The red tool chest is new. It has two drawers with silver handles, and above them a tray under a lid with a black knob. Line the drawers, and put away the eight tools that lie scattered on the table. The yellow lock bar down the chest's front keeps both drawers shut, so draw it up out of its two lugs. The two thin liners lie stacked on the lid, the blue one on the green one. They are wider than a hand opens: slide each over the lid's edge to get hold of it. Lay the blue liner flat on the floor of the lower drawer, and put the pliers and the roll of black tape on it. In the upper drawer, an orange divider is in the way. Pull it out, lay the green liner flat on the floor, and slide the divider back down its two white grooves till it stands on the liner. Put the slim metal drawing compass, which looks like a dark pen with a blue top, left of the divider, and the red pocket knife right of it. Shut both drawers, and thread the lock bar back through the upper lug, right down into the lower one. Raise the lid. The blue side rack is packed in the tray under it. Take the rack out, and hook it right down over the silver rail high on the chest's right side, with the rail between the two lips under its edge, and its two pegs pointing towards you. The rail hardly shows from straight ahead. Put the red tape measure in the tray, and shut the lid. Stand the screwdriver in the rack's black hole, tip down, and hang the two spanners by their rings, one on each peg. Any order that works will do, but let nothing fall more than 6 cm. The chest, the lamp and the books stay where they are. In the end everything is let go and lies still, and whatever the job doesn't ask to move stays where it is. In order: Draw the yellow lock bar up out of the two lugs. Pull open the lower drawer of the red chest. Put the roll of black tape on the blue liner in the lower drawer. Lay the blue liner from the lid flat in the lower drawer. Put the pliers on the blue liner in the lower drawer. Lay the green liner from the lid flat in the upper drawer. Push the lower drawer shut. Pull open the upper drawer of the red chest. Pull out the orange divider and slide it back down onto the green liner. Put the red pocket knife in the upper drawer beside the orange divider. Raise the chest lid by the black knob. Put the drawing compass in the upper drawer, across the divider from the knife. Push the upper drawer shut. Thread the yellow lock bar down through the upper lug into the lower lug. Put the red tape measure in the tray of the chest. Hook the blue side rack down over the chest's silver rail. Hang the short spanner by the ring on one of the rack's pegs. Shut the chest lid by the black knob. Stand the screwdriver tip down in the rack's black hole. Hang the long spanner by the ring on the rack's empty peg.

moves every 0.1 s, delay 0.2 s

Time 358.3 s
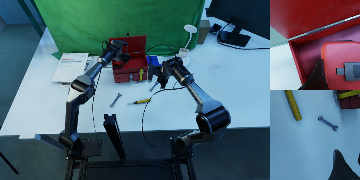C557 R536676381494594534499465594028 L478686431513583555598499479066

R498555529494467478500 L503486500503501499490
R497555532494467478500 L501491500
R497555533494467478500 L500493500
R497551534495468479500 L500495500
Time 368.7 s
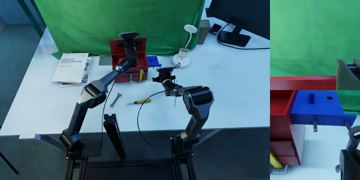C557 R545702414487544589599500515010 L489652440487517598599501513016

R500508500 L506516465491500499490
R501508500 L506515469492500499490
R501508500 L506520470491500499490
R501508499 L506523469491500499490
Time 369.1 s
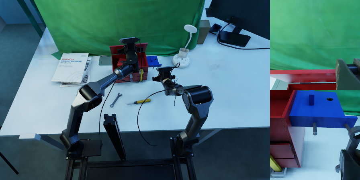C557 R545703415487544589599500515010 L490656430488526596599501513016

R500507499 L506521473492500499490
R500505499 L506526474491500499490
R500504499 L506530474490500498490
L505527477492500499490
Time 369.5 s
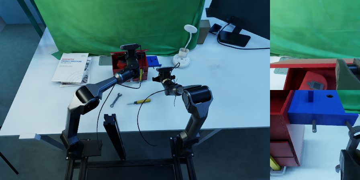C557 R545704415487546588599500515010 L491663422488534593599500513016

L505531479491500499490
L505534480491500498490
L505527485493500499490
L504524488494500499490
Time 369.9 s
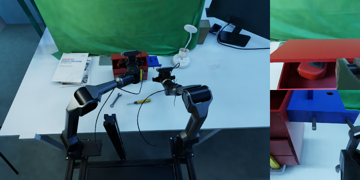C557 R545704415487546588599500514010 L492673415488544589599500513016

L504522490494500499490
L503525491493500499490
L503526492493500499490
L503520494495500499490
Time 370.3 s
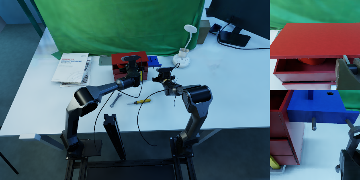C557 R545704415487546588599499515010 L492681412489550586599500512016

L502518496495500499490
L502517497495500499490
L503518497495500499490
L502518498496500499490
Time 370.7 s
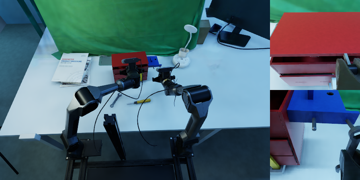C557 R545704415487546588599499515010 L493685411490553584599500512016

L502514498497500499490
L502514499497500499490
L502514499496500500490
L502516499496500500490
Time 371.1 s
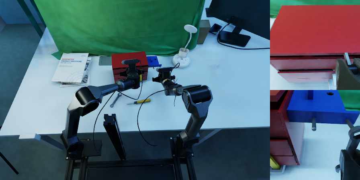C557 R545704415487546588599499515010 L493688411490555583599500512016

L502516500496500499490
L502513500497499499490
L502511500
L502509500
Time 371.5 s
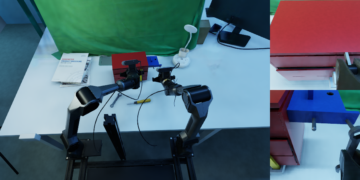C557 R545704415487546588599499515010 L493690411490557582599500512016

L502508500
L502508500
L502508500
L502506500
L502505500
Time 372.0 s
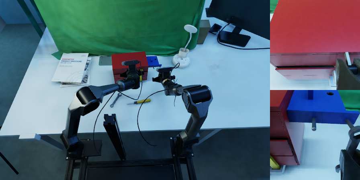C557 R545704415487546588599499515010 L493691411490557581599500512016

L502505500
L502504500
R499500501 L501504500499500500525
R498501501 L502504500499500500525
R499501503 L502503500500500500516
R499500504 L501495501
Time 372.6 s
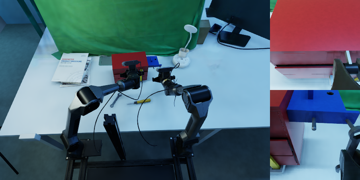C557 R545705415487547588599499515010 L493694410489559580599501513038

R499499505 L501481492
R499498506 L502472482503501500500
R498498507 L500467473
R498498508 L495468467
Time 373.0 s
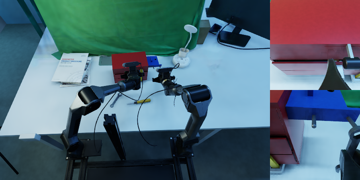C557 R545706415487547587599499515010 L494692409490559580599500513039

R498498507 L475480467500500501500
R498499505 L456490469498499501500
R498498504 L438496468498499501521
R498498504 L431497467499499500521
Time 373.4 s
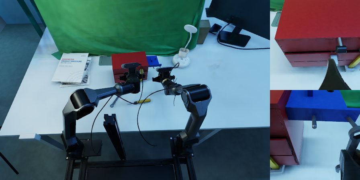C557 R545706416487547587599499514010 L489685398490559580599501512039

R498498504 L427497467499500499510
R498499504 L425496467
R499499503 L426497466499500500500
R499499503 L426498466
